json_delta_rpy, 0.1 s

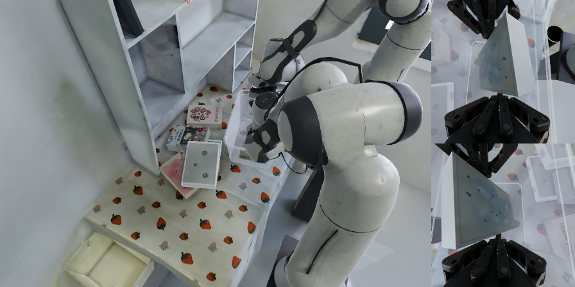R 357 -244 81, -3 30 -95, 98 21 4, 0. L 291 -112 92, -1 -30 -95, -97 -24 8, 0. Camera 153 578 989, 28 -53 -80, -89 -46 0

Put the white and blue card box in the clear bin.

{"right": {"position": {"x": 5.7, "y": 1.6, "z": 1.3}, "rotation": {"roll": -0.1, "pitch": -0.2, "yaw": 0.0}}, "left": {"position": {"x": 5.7, "y": 1.6, "z": 1.2}}}
